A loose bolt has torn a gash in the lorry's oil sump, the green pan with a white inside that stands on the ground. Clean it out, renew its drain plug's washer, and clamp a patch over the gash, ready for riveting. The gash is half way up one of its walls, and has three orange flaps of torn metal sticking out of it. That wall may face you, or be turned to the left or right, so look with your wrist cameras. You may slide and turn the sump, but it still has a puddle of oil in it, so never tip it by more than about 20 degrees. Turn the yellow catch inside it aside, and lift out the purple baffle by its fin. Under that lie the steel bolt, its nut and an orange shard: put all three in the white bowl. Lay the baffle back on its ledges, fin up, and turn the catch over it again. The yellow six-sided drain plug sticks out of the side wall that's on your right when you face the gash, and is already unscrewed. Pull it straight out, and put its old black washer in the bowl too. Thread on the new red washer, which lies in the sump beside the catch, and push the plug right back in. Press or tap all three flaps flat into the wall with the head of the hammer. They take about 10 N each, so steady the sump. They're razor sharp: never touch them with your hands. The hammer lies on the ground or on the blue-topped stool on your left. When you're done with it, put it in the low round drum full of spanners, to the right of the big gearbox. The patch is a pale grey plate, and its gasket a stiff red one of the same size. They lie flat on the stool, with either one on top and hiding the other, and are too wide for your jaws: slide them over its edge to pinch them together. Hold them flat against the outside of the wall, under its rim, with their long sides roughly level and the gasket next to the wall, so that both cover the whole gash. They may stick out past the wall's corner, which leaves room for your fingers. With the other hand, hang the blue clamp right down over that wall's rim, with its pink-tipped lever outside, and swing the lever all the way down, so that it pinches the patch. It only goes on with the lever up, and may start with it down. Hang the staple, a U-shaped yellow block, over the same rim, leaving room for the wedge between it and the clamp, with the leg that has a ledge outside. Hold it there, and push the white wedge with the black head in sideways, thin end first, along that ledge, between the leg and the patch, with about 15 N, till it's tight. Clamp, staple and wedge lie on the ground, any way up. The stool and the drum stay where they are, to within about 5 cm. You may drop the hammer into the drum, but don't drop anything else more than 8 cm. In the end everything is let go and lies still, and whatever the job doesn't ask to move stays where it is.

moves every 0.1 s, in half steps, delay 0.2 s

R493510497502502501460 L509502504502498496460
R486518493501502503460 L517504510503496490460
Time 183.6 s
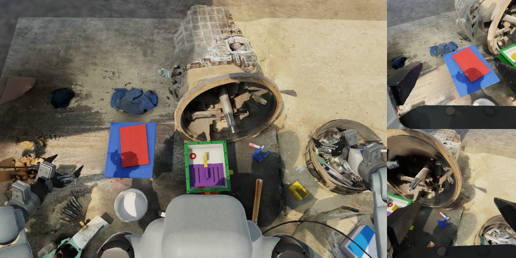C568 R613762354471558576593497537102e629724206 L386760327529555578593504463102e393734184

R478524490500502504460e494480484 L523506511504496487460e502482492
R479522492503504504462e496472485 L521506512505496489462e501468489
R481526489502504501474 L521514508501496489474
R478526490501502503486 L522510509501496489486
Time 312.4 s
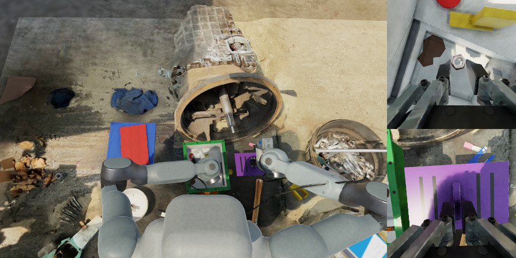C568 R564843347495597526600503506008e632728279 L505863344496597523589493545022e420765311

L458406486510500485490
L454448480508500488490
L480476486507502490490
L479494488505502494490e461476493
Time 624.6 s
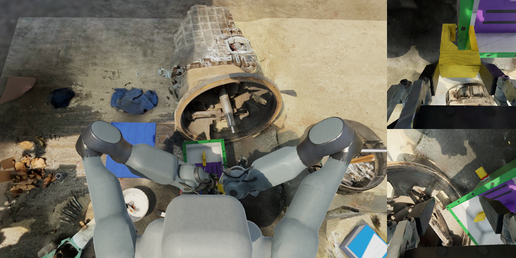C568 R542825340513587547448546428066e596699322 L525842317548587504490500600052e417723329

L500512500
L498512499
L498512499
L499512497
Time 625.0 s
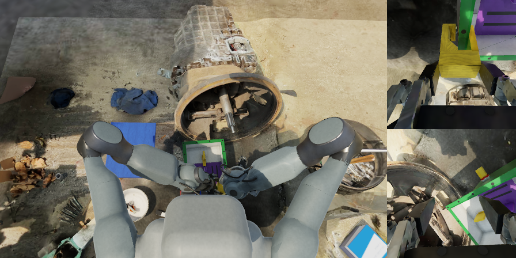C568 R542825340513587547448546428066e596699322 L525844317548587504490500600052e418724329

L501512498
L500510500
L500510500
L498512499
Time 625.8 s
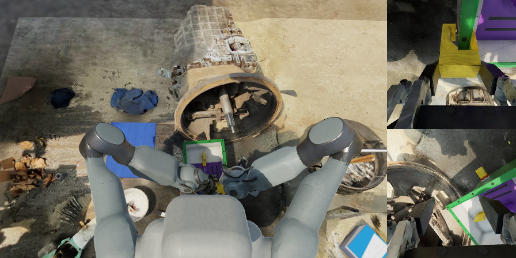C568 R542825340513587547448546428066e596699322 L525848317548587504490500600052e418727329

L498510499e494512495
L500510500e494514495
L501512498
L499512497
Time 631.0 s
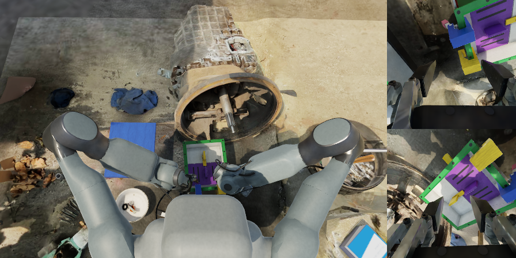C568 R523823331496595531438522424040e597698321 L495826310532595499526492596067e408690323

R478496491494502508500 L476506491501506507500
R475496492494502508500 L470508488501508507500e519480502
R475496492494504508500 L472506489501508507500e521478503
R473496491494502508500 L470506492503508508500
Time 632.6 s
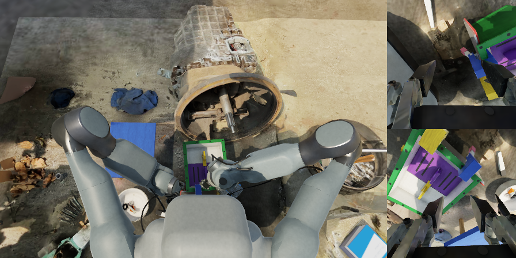C568 R504820321477596515433496426040e599702321 L479836304517598496538497592067e417688326

R478498491495502506500 L489528495500500504500e521516512
R476496491494502508500 L488528492497500505500e523520513
R475496492494502508500 L488528492497500505500
R477496493494504508500 L489528495497498505500
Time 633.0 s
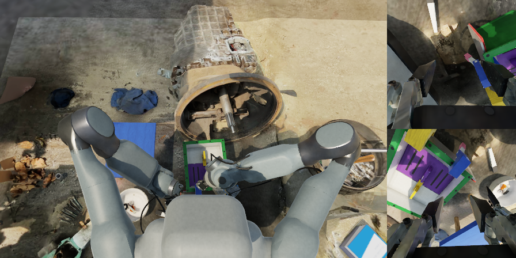C568 R499819319472595512433490427040e599704321 L477840302514599495538499592067e419691328

R476496495494504508500 L488528492
R475496492495502506500 L487528494498500504500
R478498494495502506500 L489526495500500504500
R487498498e505516498 L491526496500498504500
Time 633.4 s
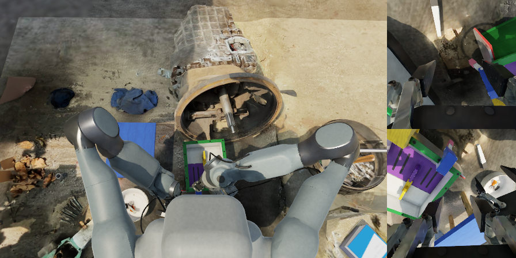C568 R495818317467594508432483428040e599706321 L475846301512599493537502593067e421696330

R498500504e506512496 L490528493497498505500
R500500504 L490528493
R500500504 L489528495498500504500
R500500504 L487528494497498505500
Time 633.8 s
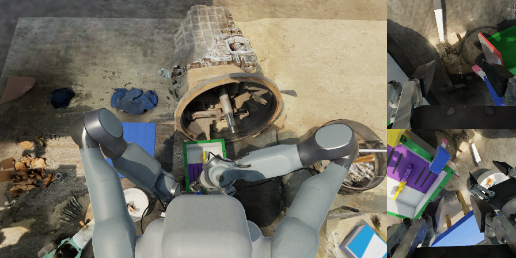C568 R493818316466594507433480429040e599707321 L473852299509599493536504593067e422702331

R500500504 L489528495
R501502503 L490530493498498504500
L492526494
L491524496498500504500
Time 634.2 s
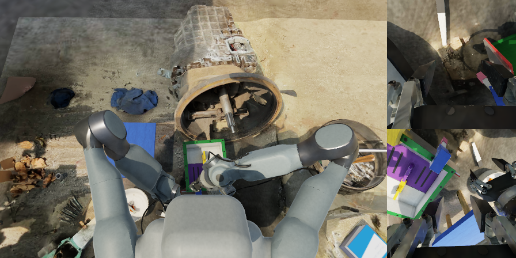C568 R493818317466594507432480429040e599708321 L471857298507599491535506594067e424706332

L489526495499500506500
L490530493499498506500
L493530492
L491528496498500504500
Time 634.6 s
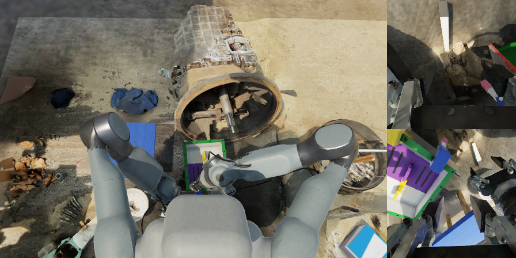C568 R493818317466594507432480429040e599708321 L469863297504599491534507594067e426711333

L489528495497500505500
L491528496e498528499
L489524495498498504500e495528497
L492522494
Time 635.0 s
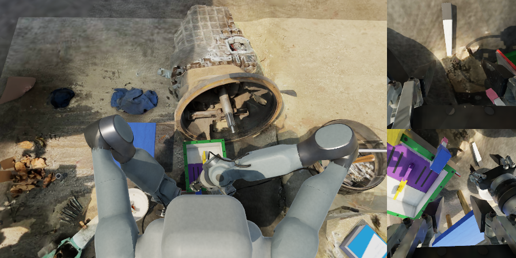C568 R493818317466594507432480429040e599708321 L467868296501599489534509594067e427717333

L495520497498498504500
L493520497
L495518497
L495516496498500504500
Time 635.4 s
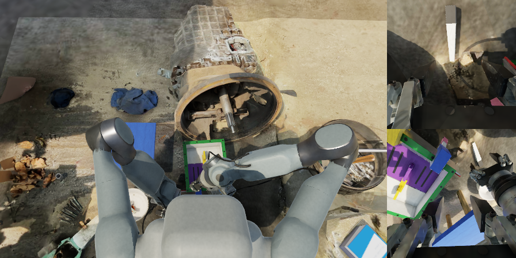C568 R493818317466594507432480429040e599708321 L466872295500599488532511594067e427721333

L495514497
L497512501
L496512498
L497512496499500502500
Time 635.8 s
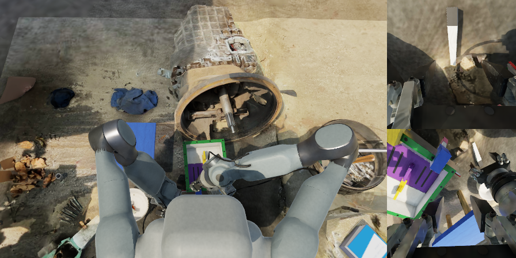C568 R493818317466594507432480429040e599708321 L465875294499599488532512594067e428723333

L497510496
L496510498e493512497
L496510498499500502500e493514497
L496510498
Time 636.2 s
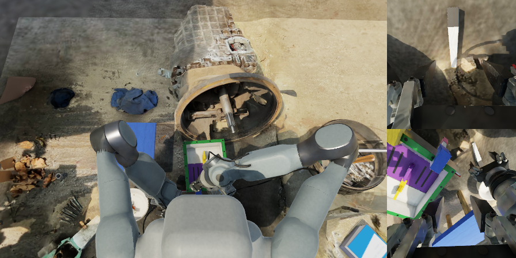C568 R493818317466594507432480429040e599708321 L465876294498599488532512594067e428725332

L498508499499498502500
L496508498
L496510498
L496510498
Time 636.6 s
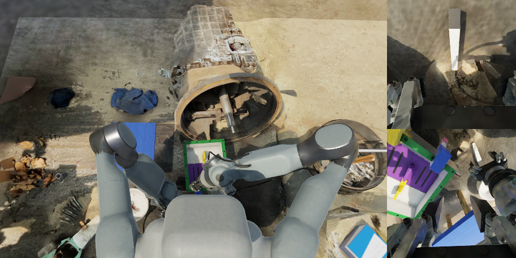C568 R493818317466594507432480429040e599708321 L464878293497599487531513594067e427727332

L496510498501500503500
L496506498
hold
hold
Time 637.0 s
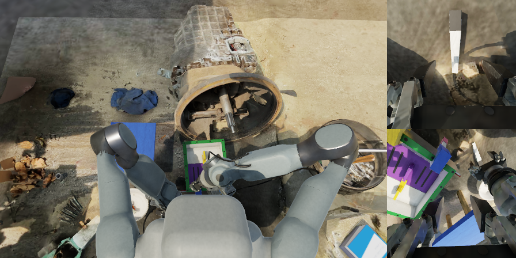C568 R493818317466594507432480429040e599708321 L464880293496599487530513594067e427728332

hold
hold
L501512498499500502470
L499522497497500501470
L497524496498500499479
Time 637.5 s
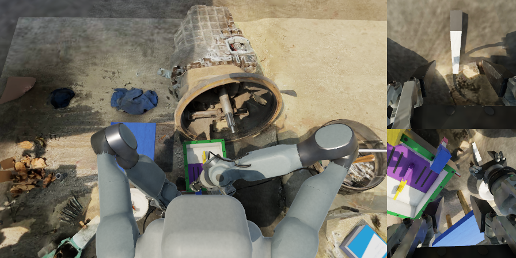C568 R493818317466594507432480429040e599708321 L464881293496599487530514594058e428729331

L496522498500500500494
L497520496
L499518497
L496514498
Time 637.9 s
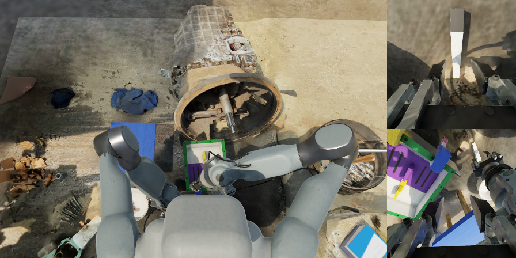C568 R493818317466594507432480429040e599708321 L463886292496599486530515594038e429733331

L496512498
L498512499e492516494
L498512499e490516493
L497512496
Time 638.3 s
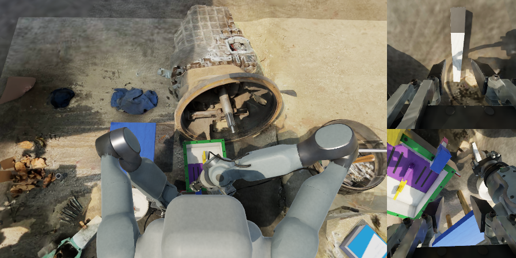C568 R493818317466594507432480429040e599708321 L463888292496599486531514594038e429735330

L498510499
L498510499499500502500
L500510500
L501510498
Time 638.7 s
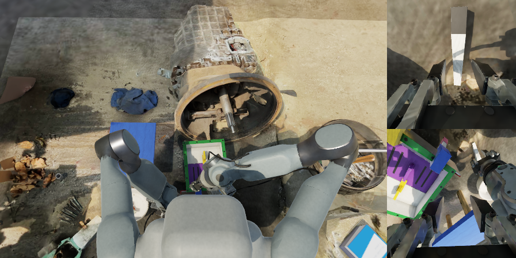C568 R493818317466594507432480429040e599708321 L463890291495599486530515594038e428737329

L499510497
L499510497e492512494
L499510497e490512493
L499510497
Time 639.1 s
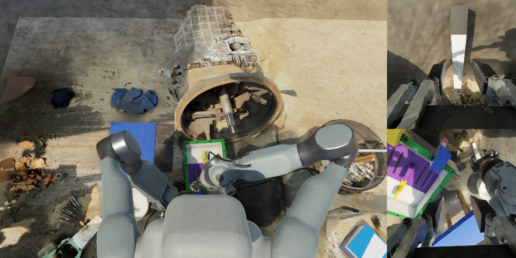C568 R493818317466594507432480429040e599708321 L463892291495599486530515594038e429739329

L498508499
L497506501
hold
hold
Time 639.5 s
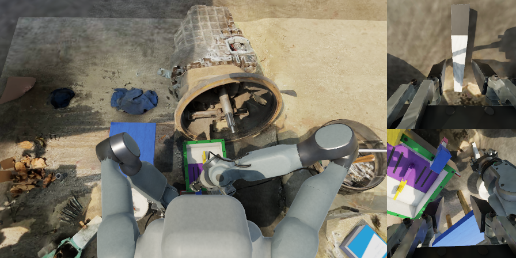C568 R493818317466594507432480429040e599708321 L463893291495599486530515594038e428741328

hold
hold
R496510498 L500500500500502500463
R492522498503500499500 L500500500500500500463
R490528497 L500500500500500500475
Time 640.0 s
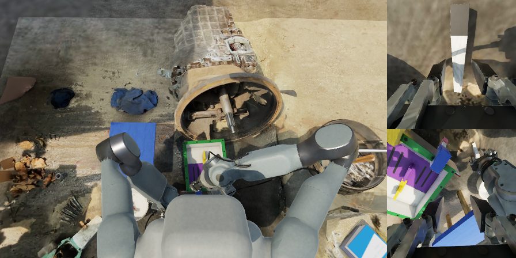C568 R493819317466594507432481429040e599708321 L463894291495599486530515594025e428741328

R495518497 L500500500500500500485
R499506502 L500500500500500500485
L500500500500500500485
hold
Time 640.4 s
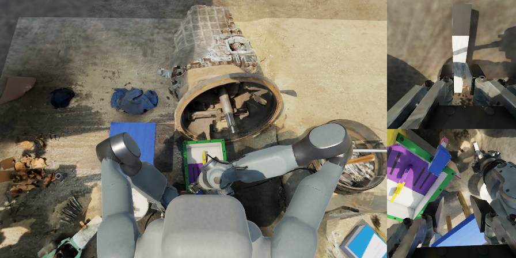C568 R492822317466594508432482429040e597711322 L463894291495599486530515594016e428741328

hold
L500488500
L500476500499498502490
L501470503
L503468504
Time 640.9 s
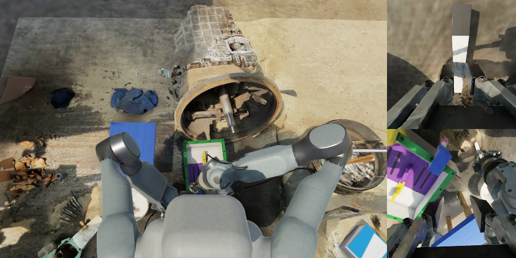C568 R492822317466594508432482429040e597711322 L462892290494599485530516594016e428739329

L501468503500498500490
L501468503
L503468504501498498490
L503468504
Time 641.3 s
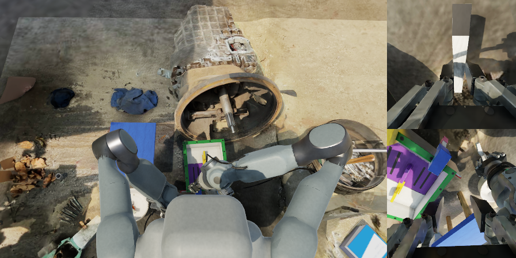C568 R492822317466594508432482429040e597711322 L462886291494599485529516594016e426735330

L501468507499492502490
L504470511499484502490
L505470513501484503490e497470505
L503470512501484503490e505466509
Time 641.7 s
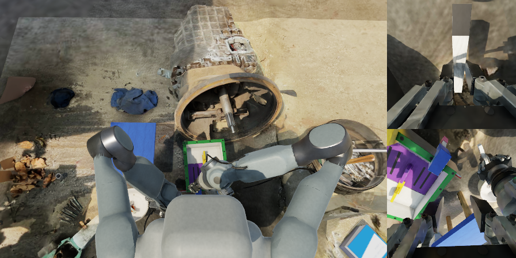C568 R492822317466594508432482429040e597711322 L462880292495599484523517596016e423730330

L504472511502488501490
L499474511501486503490
L501472512499482502490e498470504
L505470518501480503490e505464507
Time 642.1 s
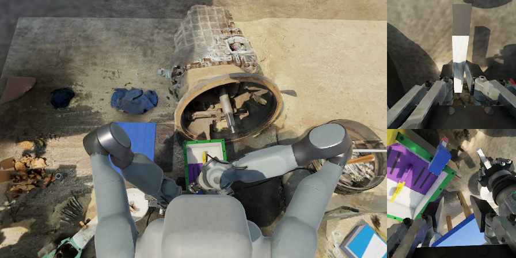C568 R492822317466594508432482429040e597711322 L463874293495598483509517598016e422724331

L500474518501484503490
L503474512501484503490
L502472514501480503490e501470503
L506472514501480503490e510464507
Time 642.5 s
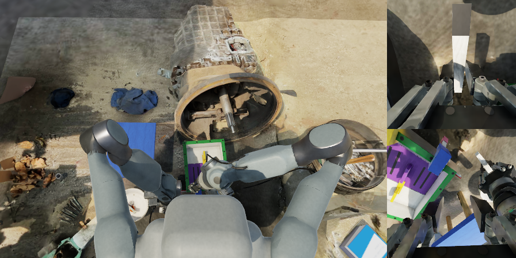C568 R492822317466594508432482429040e597711322 L462870296494598483497517599016e421720331

L501476516501484503490
L500476513501482503490
L501474516500478504490e502470501
L505472518501478503490e511464505
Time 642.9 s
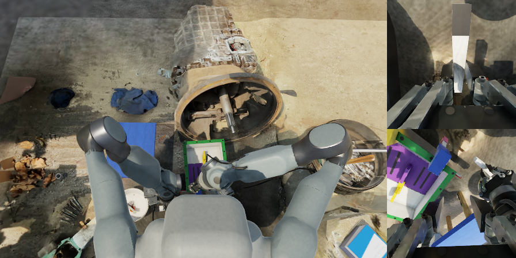C568 R492822317466594508432482429040e597711322 L463864298495598482479517596016e421714331

L501482516502488501490
L498482513501486503490
L499478515500476504490
L504476520500476504490e504472500
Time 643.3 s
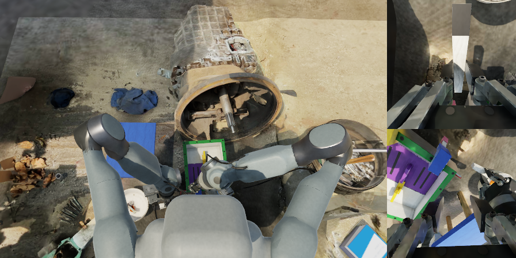C568 R492822317466594508432482429040e597711322 L463861301495598481468516593016e421710331

L503478521500474504490e510470503
L500478527502474505490
L498482523503478504490
L502484523503476504490
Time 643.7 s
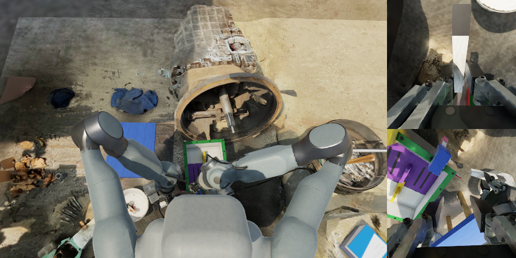C568 R492822317466594508432482429040e597711322 L463856305496598480448515584016e420705331

L504482524502470505490e501480498
L505486522503478504490e510480503
L501486525504478506490
L498486523501468507490
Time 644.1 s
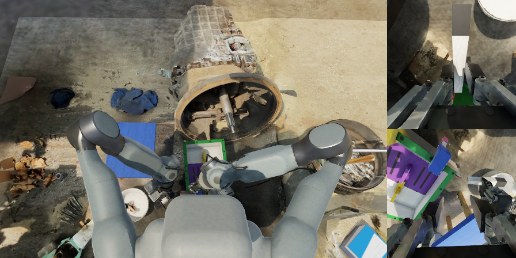C568 R492822317466594508432482429040e597711322 L464853308496598480435513575016e418703330

L503488521503480504490
L502488523503480504490
L506482520500468504490
L503488521501478503490
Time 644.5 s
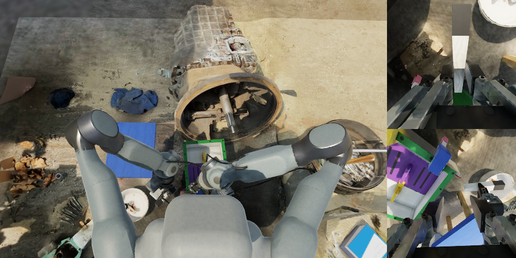C568 R492822317466594508432482429040e597711322 L464851311496598479419509558016e418701330

L503486521502480505490
L503482521501468507490
L506478529502464505490
L505478527501464507490
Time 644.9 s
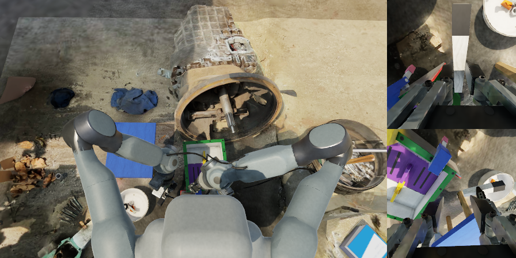C568 R492822317466594508432482429040e597711322 L464848314496598479410506543016e417699329

L506476525501464507490
L506476525499464506490
L507478523499464506490
L508480524499464506490e481502493
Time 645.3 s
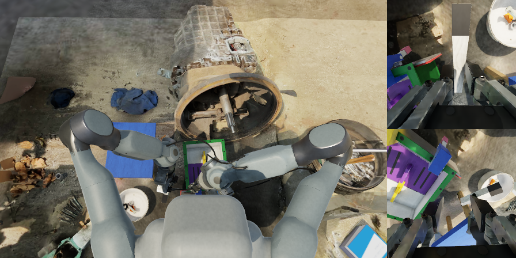C568 R492822317466594508432482429040e597711322 L465844318497597476401501516016e415697328

L510482520497464505490e479508492
L514488518496464505490
L515492514495464506490
L515492514495464506490
